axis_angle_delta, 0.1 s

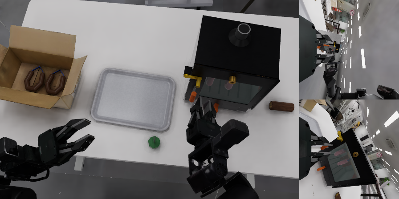R 454 -75 156, 95 11 -31, -3 -91 -42, 24. L 316 209 205, 51 -79 35, -86 -49 14, 37. Camera 153 21 894, 37 6 -93, 17 -99 0

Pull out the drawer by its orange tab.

right position: -0.1 -1.4 -2.5; rotation: -0.84 0.53 0.13 7.7; gripper: 2.9
left position: 0.0 0.0 0.0; rotation: -0.16 0.01 0.99 0.1; gripper: 3.7
